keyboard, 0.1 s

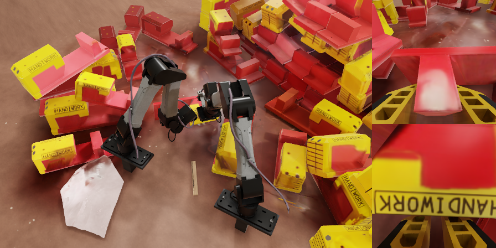R 92 1045 1025, -17 85 50, 95 0 32, 12. L -86 1035 1037, -26 41 87, 96 4 27, 37. Camera 1110, 0 73 68, 100 0 0

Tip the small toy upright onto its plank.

R> a1 r4 w4 i1 x1 L> r2 w4 k2 l1 x13
